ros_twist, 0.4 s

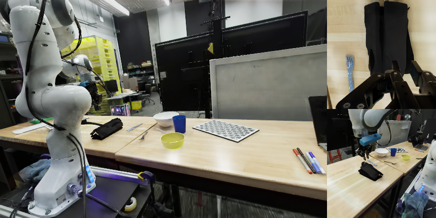R 428 227 175, -4 -17 -98, 13 98 -17, 24. Camera -385 -563 358, 91 36 -22, 34 -93 -12

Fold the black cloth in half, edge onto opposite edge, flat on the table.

twist: {linear: {x: -0.005, y: -0.121, z: -0.129}, angular: {x: 0.59, y: -0.08, z: 0.00}}
gripper: {position: 0.005}
